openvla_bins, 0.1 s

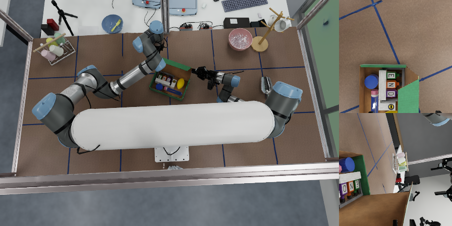R 175 -302 1478, -91 -30 30, -13 -47 -87, 20. L -72 -400 1430, 0 24 97, 35 -91 22, 85. Camera 1628, -1 -23 -97

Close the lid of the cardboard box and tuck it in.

129 127 130 127 130 126 59 130 129 129 128 128 128 247
